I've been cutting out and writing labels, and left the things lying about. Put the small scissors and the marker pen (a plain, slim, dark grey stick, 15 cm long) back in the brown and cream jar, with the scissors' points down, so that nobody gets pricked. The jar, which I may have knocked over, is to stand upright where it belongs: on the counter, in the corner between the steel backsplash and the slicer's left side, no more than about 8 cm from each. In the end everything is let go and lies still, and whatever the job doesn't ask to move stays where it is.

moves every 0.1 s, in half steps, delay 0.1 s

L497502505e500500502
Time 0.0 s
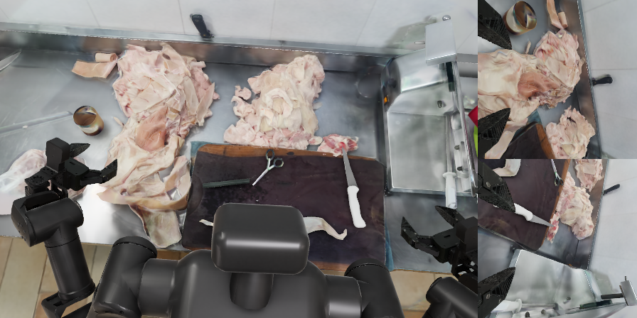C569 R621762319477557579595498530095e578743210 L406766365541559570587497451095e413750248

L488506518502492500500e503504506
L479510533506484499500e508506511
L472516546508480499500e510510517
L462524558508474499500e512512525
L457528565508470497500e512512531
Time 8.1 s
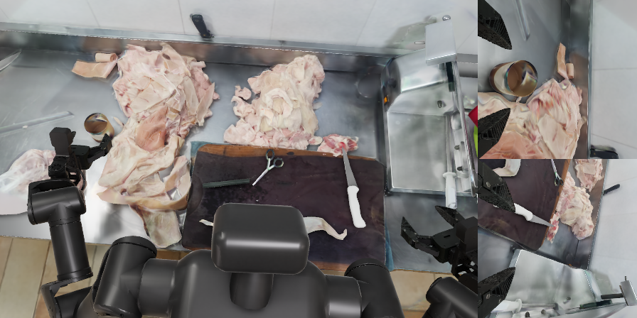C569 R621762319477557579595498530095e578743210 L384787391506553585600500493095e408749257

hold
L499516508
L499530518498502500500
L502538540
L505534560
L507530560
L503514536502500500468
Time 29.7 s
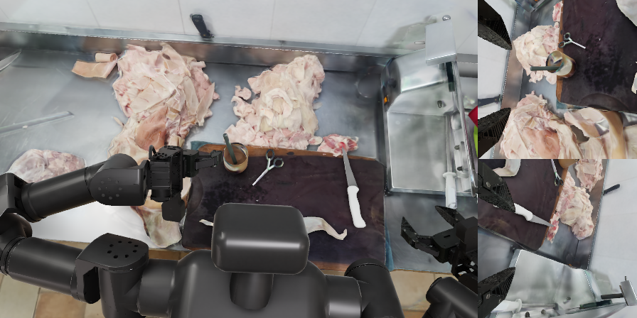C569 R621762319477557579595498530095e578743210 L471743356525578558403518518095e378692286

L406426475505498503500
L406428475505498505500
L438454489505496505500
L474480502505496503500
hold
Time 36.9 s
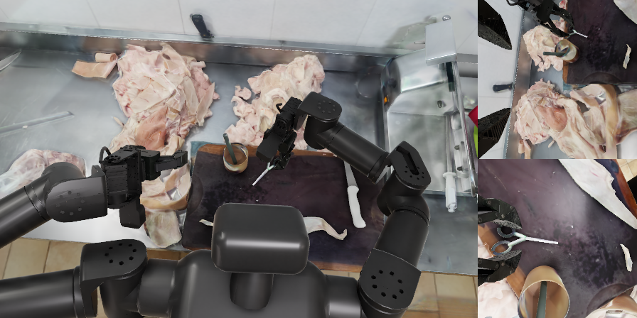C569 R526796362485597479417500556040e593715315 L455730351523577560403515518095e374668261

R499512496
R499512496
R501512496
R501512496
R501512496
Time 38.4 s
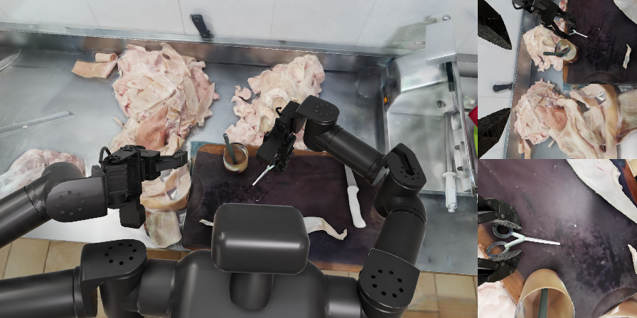C569 R526801362485597479417500556040e591716315 L455730351523577560403515518095e374668261

R501512496
R500500500
hold
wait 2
R500498500500500500487
R500496500500500500487
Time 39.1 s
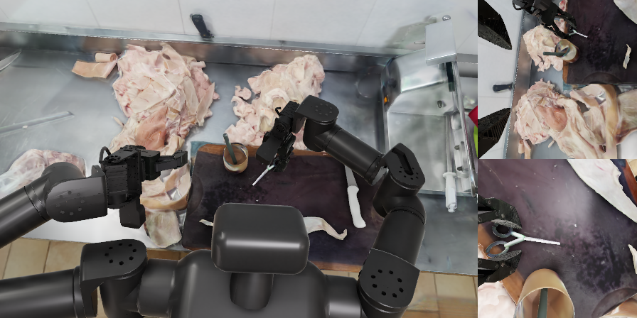C569 R526802362486597479417500556038e591716315 L455730351523577560403515518095e374668261

R500498500500500500462
R500500500500500500468
R502496500500500500479
R504496499500500500480
R504498499500500500480
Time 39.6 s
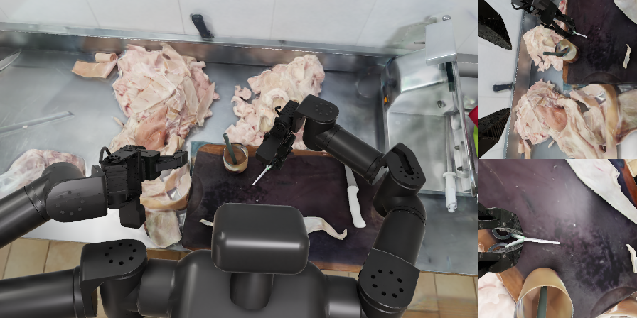C569 R526801362485597479417500556021e591716315 L455730351523577560403515518095e374668261

R504498499500500500480
R506470489
R511442476
R514412470
R517400465
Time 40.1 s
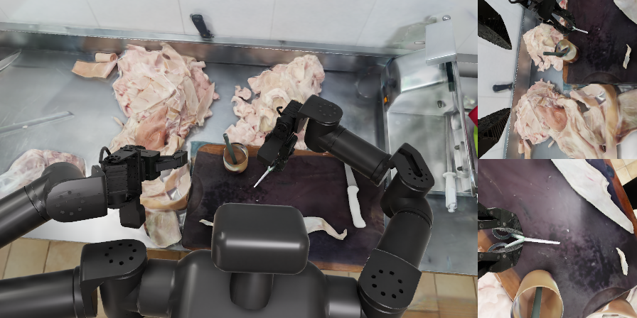C569 R527793357486596478417501556021e596714314 L455730351523577560403515518095e374668261

R517394463
R517396463
R511436480e533458491
R508476499e516472498
R508498503
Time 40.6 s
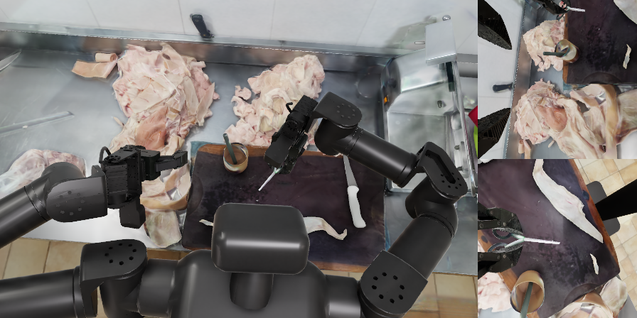C569 R529773349485596478417500556021e606706310 L455730351523577560403515518095e374668261

R504498501
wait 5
R500502502502500500490e502500500
R501506510508498499490e502498500
R503510524516498498490e502498500
R507512535521496495490e502496500
R507514546527494494490e504494499
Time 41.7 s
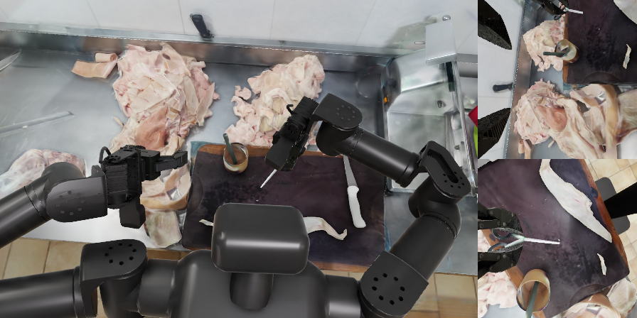C569 R530774353487598486416497555020e607704310 L455730351523577560403515518095e374668261

R506514554534490495490e504492499
R504510558538486495490e506492497
R503504564542484494490e506490497
R497496567546480493490e506490497
R493490566548476493490e508490497
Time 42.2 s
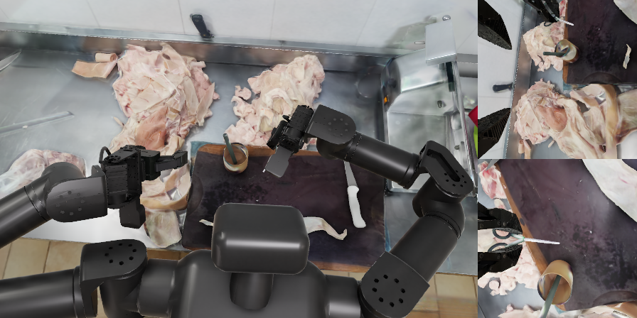C569 R531776371492597523410483539020e608702309 L455730351523577560403515518095e374668261

R484482561548472495490e508488497
R476474556548468495490e508488497
R469466549548464493490e508488497
R461464536546462493490e508488497
R455462523544460496490e509488495
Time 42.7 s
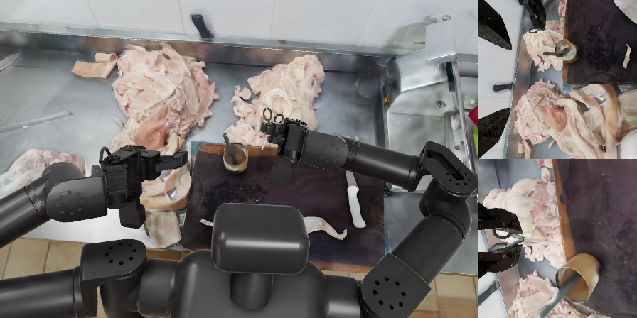C569 R525770385484581557403478505020e610700309 L455730351523577560403515518095e374668261

R449460509542458494490e509488495
R447462497539458492490e509488495
R443464486537456493490e509488495
R446470475533456493490e509488495
R449474469529460492490e509490495
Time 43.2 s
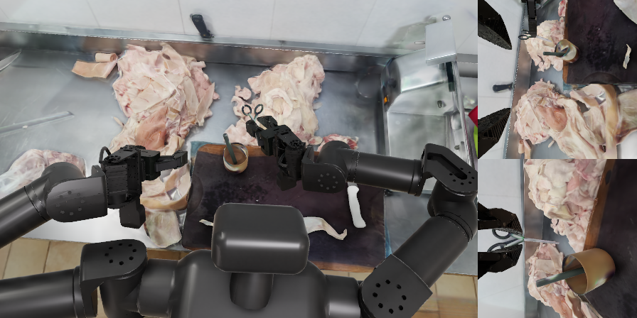C569 R511760386462557572409489461020e612697307 L455730351523577560403515518095e374668261

R454480464525462492490e507492495
R456484460523464493490e507492495
R466490460519470493490e505492495
R470492462515474494490e506494497
R477494469513478494490e504494497
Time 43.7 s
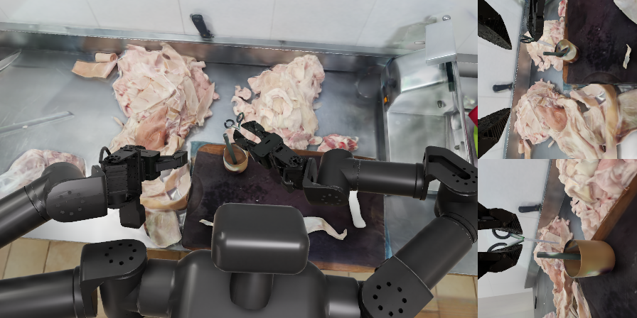C569 R500755376443545568426506433020e614695306 L455730351523577560403515518095e374668261

R485496478510484497490e504496497
R492498487504492497490e502498498
R495498495e500500500
R496496499
R498496500
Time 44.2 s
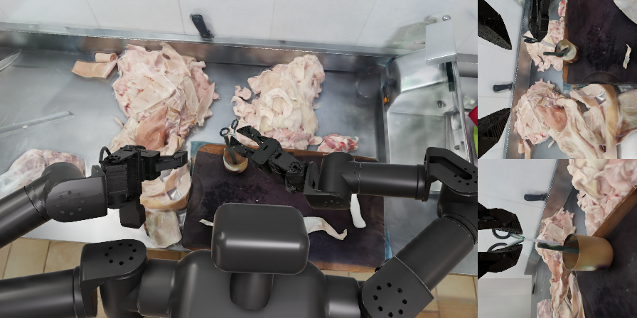C569 R497755372438544565433512427020e614694306 L455730351523577560403515518095e374668261

hold
hold
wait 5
R500512498
R502524498
R503534495
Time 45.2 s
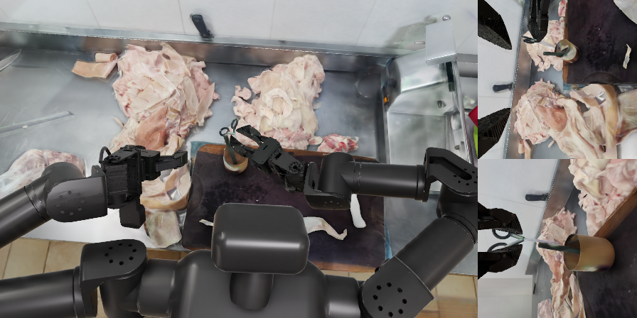C569 R497755372437543565433512427020e614695306 L455730351523577560403515518095e374668261

R503538493500498500490
R501536496
R503538495
R501534494
R501530494
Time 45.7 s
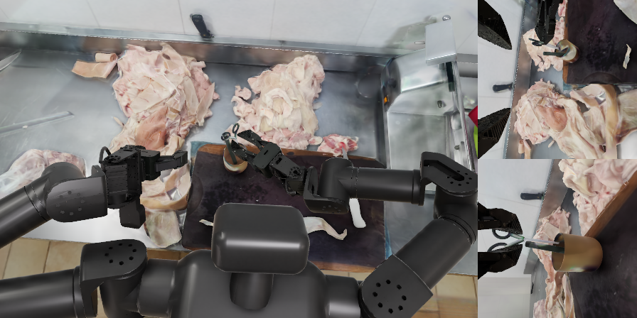C569 R498763372437542565433512427020e614699305 L455730351523577560403515518095e374668261

R501528494
R503526495
R503528493
R501524496
R501522494
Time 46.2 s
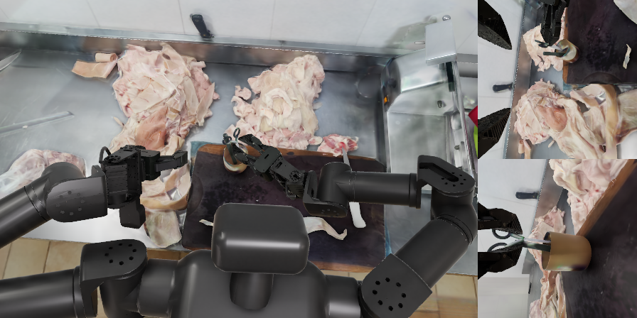C569 R499768371437542565433512427020e613702305 L455730351523577560403515518095e374668261

R501520496
R501520496
R501516496
R499514496
R499514496
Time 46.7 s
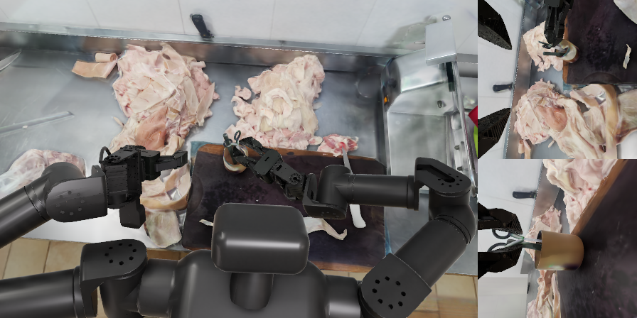C569 R499772371437543565433512427020e613704305 L455730351523577560403515518095e374668261

R499514496
R501514496
R501512496
R499512496
R499512496
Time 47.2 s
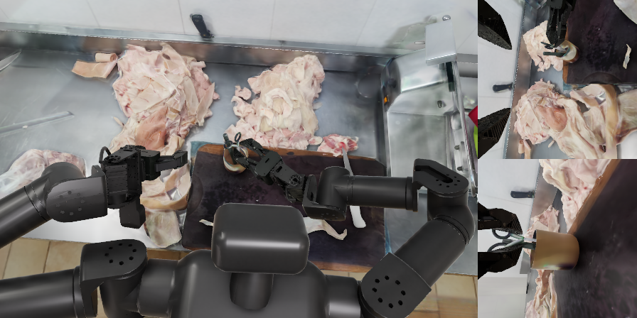C569 R499774371437543565433512427020e613705304 L455730351523577560403515518095e374668261

R499512496
R501512496
R499512496
R499512496
R499512496
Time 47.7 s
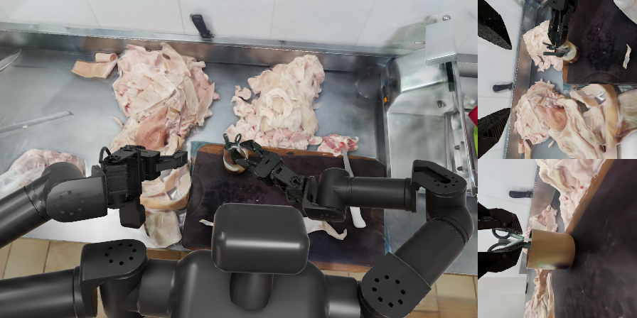C569 R500776370437543565433512427020e612706304 L455730351523577560403515518095e374668261

R500510498
R500506498
R500504498
R499502496
R499502496
R500504498
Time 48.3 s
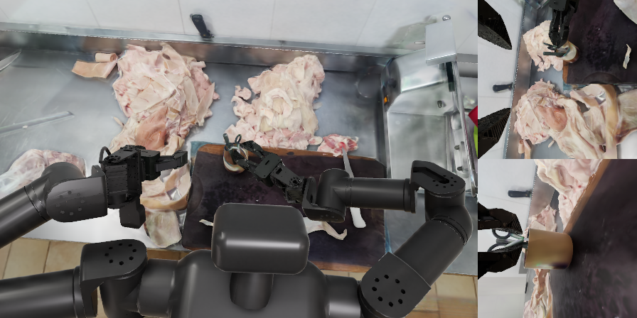C569 R500777370437543565433512427020e612706304 L455730351523577560403515518095e374668261

hold
hold
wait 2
R500500500500500500540
R500500500500500500540
R500500500500500500537
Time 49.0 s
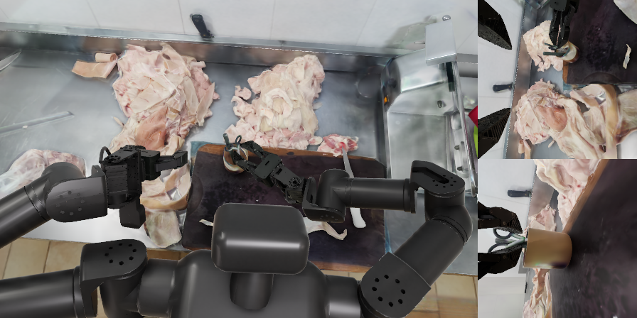C569 R500777370437543565433512427032e612706304 L455730351523577560403515518095e374668261

R500500500500500500519
R500500500500500500506
hold
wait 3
R514478486
R528456470
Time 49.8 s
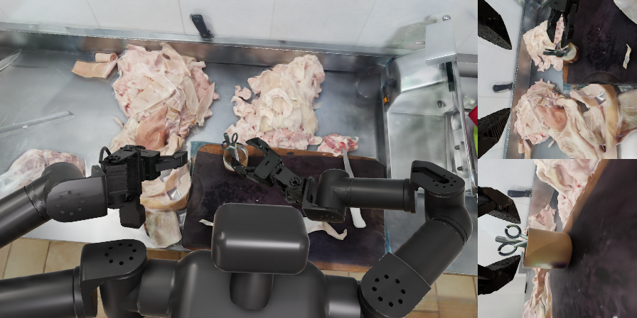C569 R500776368436543564434512426059e614704302 L455730351523577560403515518095e374668261

R544426471500502500535
R549410477500502500535
R547394489502502500528
R542388500504502499513
R525424508
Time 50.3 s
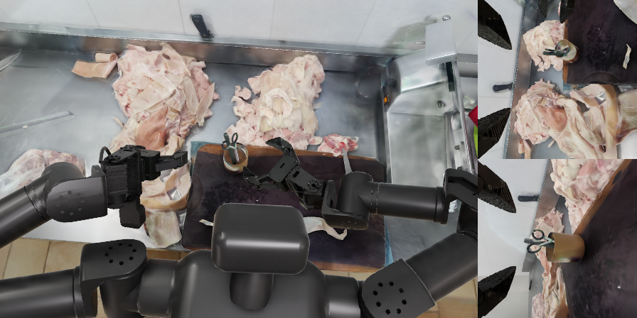C569 R510756361437544563433511426095e624695294 L455730351523577560403515518095e374668261

R512466510
R503494504
R502496502
R502496502
R502496502
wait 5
R500500500e500500500
R500504502496502503500e498502502
R498506502493504505500e498504502
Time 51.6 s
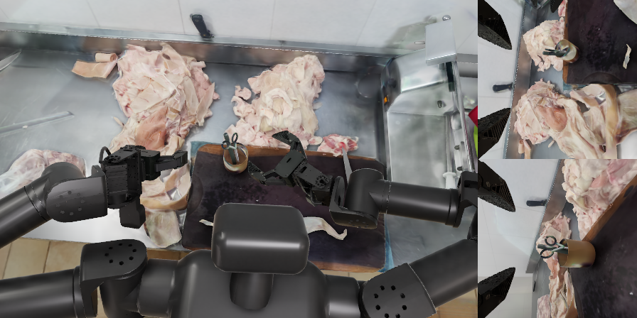C569 R511752363437543565433511427095e626691290 L455730351523577560403515518095e374668261

R499510504489506508500e497508505
R496514503483508508500e497512505
R497518505479510511500e495514505
R495520505478512513500e495518507
R497524505474514516500e493520507
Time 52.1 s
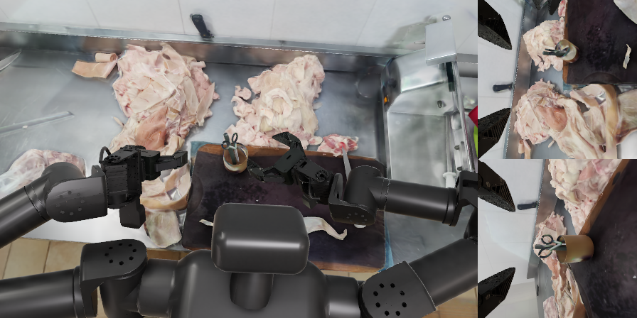C569 R511755364438547563427496432095e626693291 L455730351523577560403515518095e374668261

R495524507472516516500e493522507
R495526507468518519500e491524507
R493528507467520521500e491526505
R495530507465522521500e491528505
R495530505461524524500e490530503
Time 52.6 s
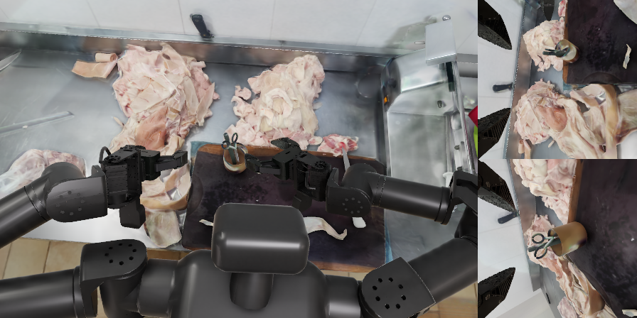C569 R510761366440555558420463452095e624699292 L455730351523577560403515518095e374668261

R493530505459526526500e490530501
R493532505457526526500e490532501
R492532503457526526500e490534499
R494532503455528527500e490536497
R494534501454528529500e489536495
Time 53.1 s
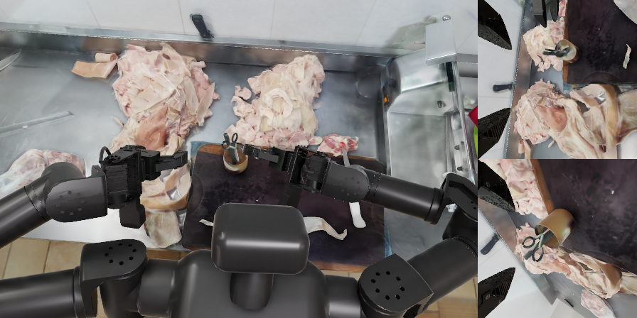C569 R509767367439561551425435487095e622705292 L455730351523577560403515518095e374668261

R494532501452530529500e489536495
R494532499452530529500e487538494
R492530497452528529500e487538492
R493532495450530529500e488538490
R495530495450530531500e488538488
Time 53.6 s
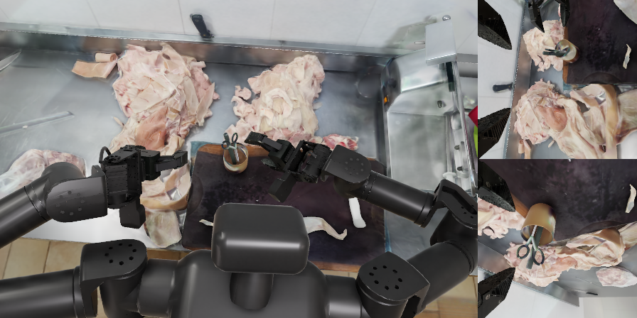C569 R508774367434564540448423537095e619714291 L455730351523577560403515518095e374668261

R493528493450528531500e488536486
R495528495452528529500e488536486
R495524493454526529500e488534484
R494522489454526529500e489532481
R497520490454526529500e489530481
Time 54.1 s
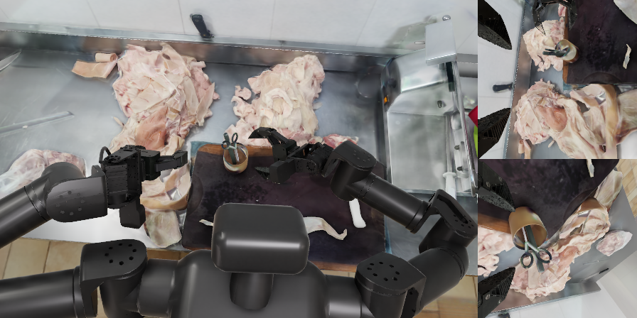C569 R506779366425559530486442580095e616722287 L455730351523577560403515518095e374668261

R496518488456522529500e489530481
R499518490459522526500e489528481
R499514492461520524500e489526481
R499512492465518523500e490524483
R499510494469518523500e492520483
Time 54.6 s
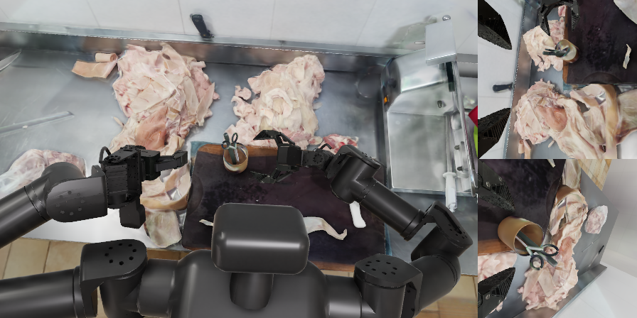C569 R506780364418550526511471595095e614728283 L455730351523577560403515518095e374668261

R499510494471516520500e492518483
R501508494474512518500e492516487
R501506496480510515500e494514489
R501506496483508510500e495512491
R499506496487506508500e495510493
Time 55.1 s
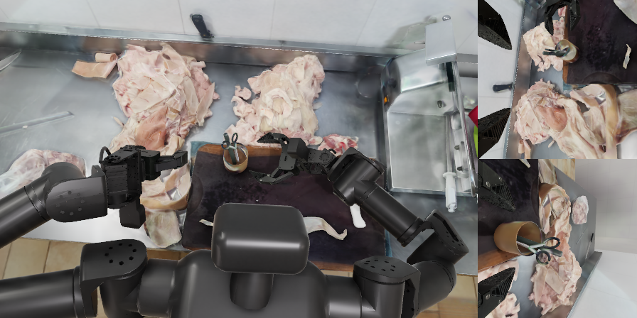C569 R506781364413542526527496596095e613731280 L455730351523577560403515518095e374668261

R497504496493502505500e497506494
R497506496e498504498
R497504496
R497502496
R497502496
